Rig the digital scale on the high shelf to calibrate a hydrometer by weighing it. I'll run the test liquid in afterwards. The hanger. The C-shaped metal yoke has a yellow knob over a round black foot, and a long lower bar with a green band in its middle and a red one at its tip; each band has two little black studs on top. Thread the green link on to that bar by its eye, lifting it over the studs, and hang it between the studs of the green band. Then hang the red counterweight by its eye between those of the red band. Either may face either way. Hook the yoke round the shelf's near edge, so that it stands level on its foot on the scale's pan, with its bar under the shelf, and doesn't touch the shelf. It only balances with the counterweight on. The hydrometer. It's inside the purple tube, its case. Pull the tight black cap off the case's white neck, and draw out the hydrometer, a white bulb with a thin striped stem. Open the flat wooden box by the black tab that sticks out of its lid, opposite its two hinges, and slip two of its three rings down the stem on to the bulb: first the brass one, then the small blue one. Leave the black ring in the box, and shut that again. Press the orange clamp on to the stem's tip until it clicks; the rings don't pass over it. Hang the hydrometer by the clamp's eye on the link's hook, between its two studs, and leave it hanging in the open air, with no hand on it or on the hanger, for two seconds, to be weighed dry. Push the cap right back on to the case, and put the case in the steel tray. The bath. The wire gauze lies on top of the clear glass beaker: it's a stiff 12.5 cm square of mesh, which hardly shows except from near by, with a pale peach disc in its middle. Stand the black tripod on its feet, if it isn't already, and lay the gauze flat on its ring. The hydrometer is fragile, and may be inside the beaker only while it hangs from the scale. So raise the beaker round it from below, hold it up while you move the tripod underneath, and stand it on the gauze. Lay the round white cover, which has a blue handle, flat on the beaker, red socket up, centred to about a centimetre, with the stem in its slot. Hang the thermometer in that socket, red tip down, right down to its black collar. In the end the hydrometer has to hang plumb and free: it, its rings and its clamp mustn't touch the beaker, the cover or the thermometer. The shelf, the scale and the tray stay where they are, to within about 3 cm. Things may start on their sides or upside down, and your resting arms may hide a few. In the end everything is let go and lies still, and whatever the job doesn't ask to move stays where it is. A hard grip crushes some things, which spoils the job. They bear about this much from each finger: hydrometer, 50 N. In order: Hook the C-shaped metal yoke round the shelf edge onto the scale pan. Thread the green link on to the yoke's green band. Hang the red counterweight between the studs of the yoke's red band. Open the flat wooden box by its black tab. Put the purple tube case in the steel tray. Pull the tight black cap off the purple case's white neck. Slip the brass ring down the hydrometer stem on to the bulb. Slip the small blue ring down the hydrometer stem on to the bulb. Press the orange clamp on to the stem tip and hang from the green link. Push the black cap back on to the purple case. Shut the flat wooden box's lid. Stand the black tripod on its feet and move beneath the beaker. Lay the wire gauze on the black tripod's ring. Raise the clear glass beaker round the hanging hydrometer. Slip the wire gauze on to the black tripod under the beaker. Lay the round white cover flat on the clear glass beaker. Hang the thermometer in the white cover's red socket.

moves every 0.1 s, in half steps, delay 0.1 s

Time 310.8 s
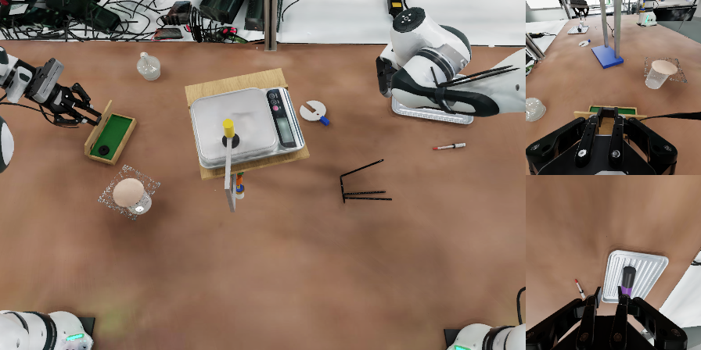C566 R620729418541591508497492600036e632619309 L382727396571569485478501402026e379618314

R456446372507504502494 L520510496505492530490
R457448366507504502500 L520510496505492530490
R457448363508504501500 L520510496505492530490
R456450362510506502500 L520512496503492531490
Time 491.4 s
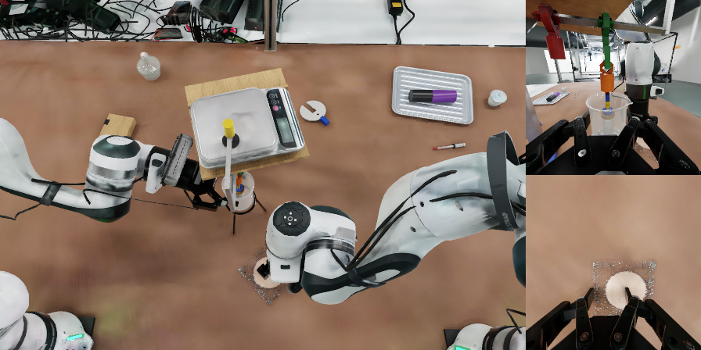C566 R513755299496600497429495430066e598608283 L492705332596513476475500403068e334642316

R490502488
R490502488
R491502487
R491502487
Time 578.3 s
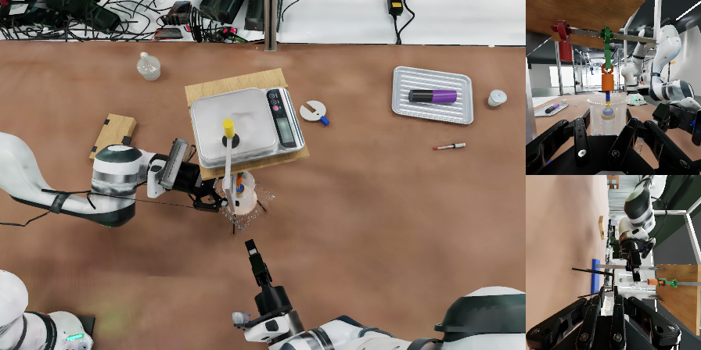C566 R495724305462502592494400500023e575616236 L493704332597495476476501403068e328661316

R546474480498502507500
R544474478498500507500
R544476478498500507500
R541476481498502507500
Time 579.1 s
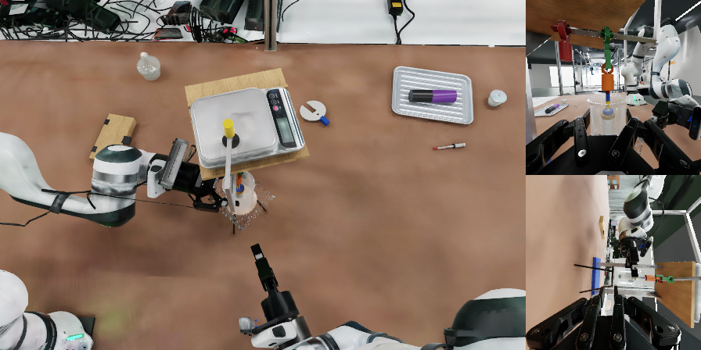C566 R498724303461503592493400500023e577614235 L493704332597495476476501403068e328661316

R531478490500502506500
R531478490500502506500
R529478491500502506500
R529478491500502506500
R529478491500502506500
R529478491500502506500
R529478491500502506500
R526480491498500507500
R519484494
R512490498
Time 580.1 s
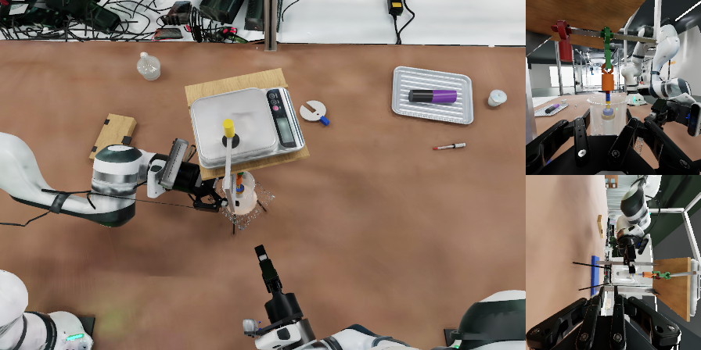C566 R501722301462502592495400500023e578613235 L493704332597495476476501403068e328661316

R505494503
R502498506
R500500506
R500500506
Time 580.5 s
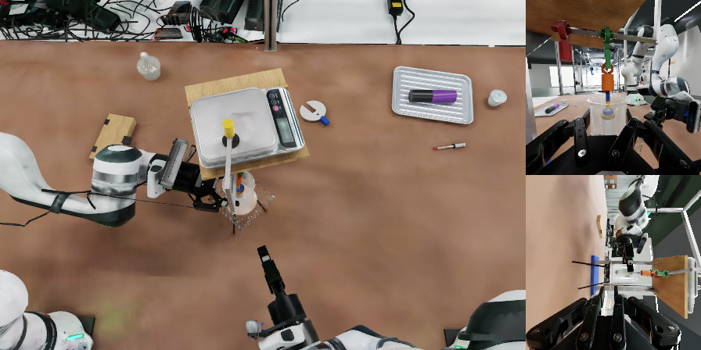C566 R502721301462502592496400501023e580611235 L493704332597495476476501403068e328661316

R500500506
R500500506
R500500506
R498500504
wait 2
R497504500
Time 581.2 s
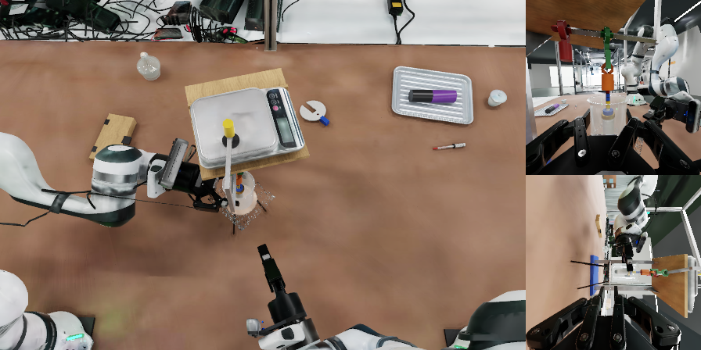C566 R502720302462502592497400501023e580611235 L493704332597495476476501403068e328661316

R497504500
R498504501
R498504501
R498504501 L500502500
R497504500
R497504500 L500504500
R497504500 L500506500
R497504500 L500506500
R497504500 L500508500
L500510500
L500510500
L500512500
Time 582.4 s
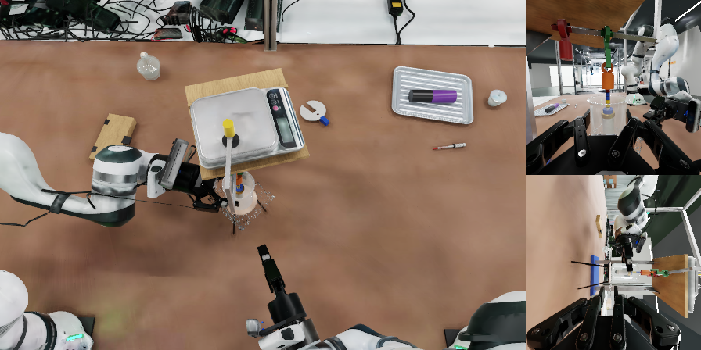C566 R502721301462502592497400501023e580611234 L492705332597495476476501403068e328661316

L500510500
L502510499
L502510499
L502508499
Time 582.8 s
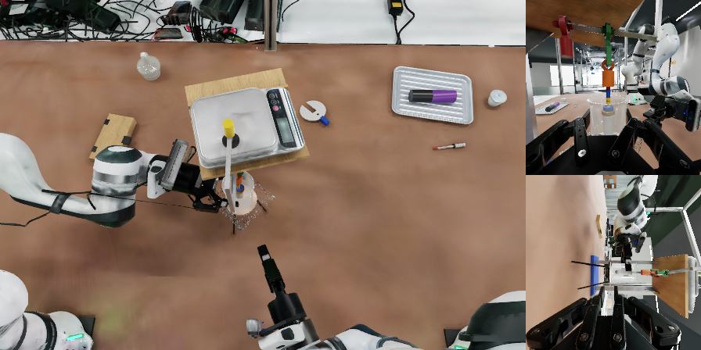C566 R502721301462502592497400501023e580611234 L492706332597495476476500403068e328661316

L502506499
L502504499
L502504499
L502504499
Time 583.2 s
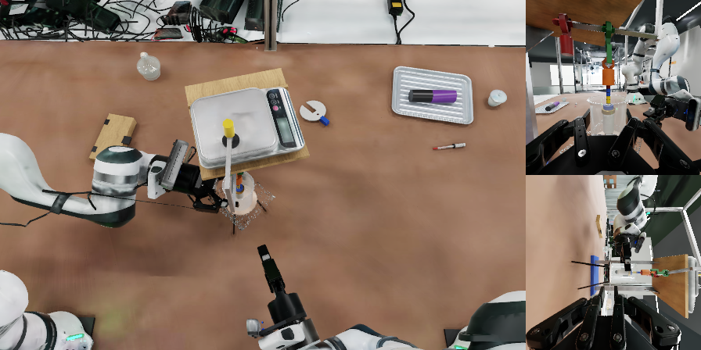C566 R502721301462502592497400501023e580611234 L492707332597495476476500403068e328662317

L502504499
L502502499
hold
hold
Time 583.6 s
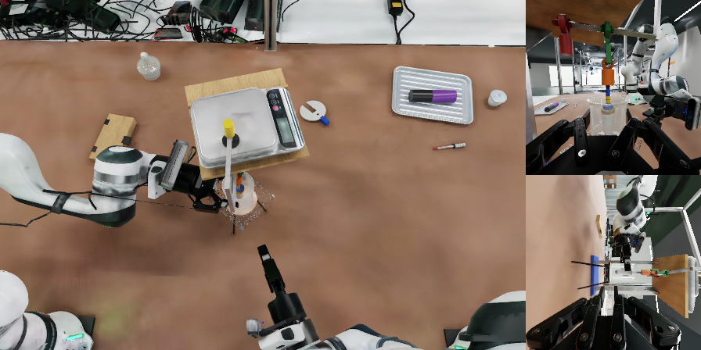C566 R502721301462502592497400501023e580611234 L492707332597495475475501403068e328662317

hold
hold
hold
hold
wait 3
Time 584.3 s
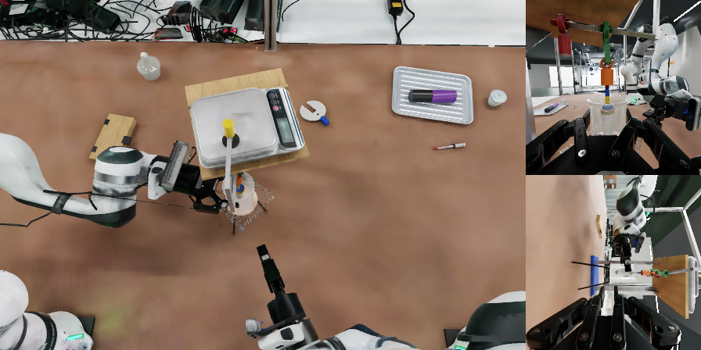C566 R502721301462502592497400501023e579611234 L492707332597494475475502403068e328662317

hold
L500502503
L500502503
L500502503498500501520
L500502503498500501520
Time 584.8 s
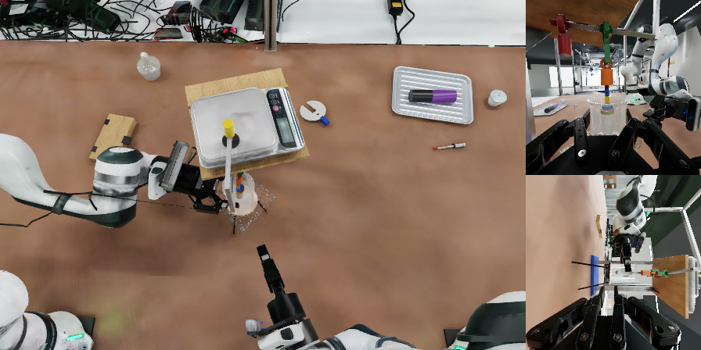C566 R502721301462502592497400501023e579612234 L492707332597494475475502403068e328662317

L500502503498500501520
L500502503500500500517
hold
L503498497
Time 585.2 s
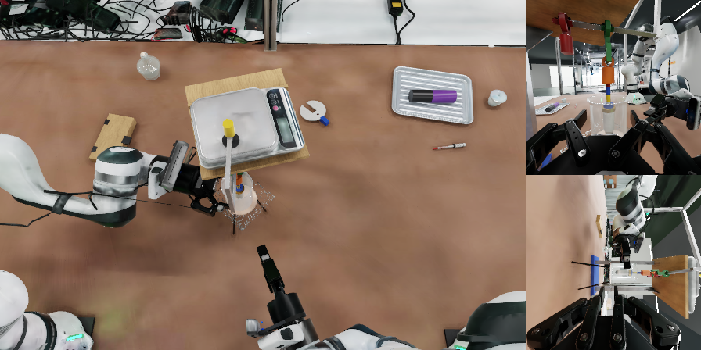C566 R502721301462502592497400501023e579612234 L492707333597494476476501403088e328663317

L502496496
L502496496
L502496496
L502496496
L502496496
L503496497
L502496499
L502496499
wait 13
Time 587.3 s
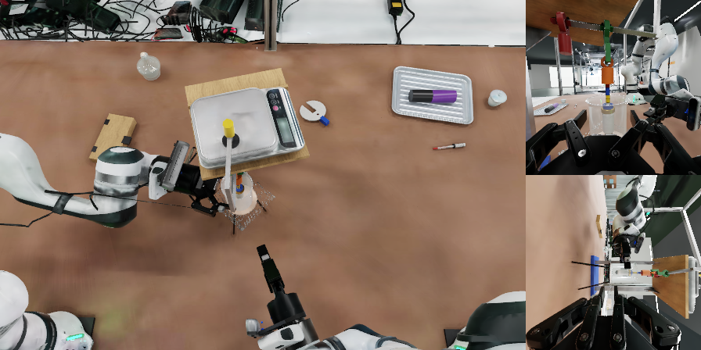C566 R502721301462502592497400501023e579612234 L493707332597494475475502403088e328663317

hold
R514502507496508498500 L496500501
R527504514492514499500 L493500501
R556510526482528497500 L487500503
R575512533473538496500 L481500506
R586512537466544494500 L472500508
R591506536464546491500 L464500507
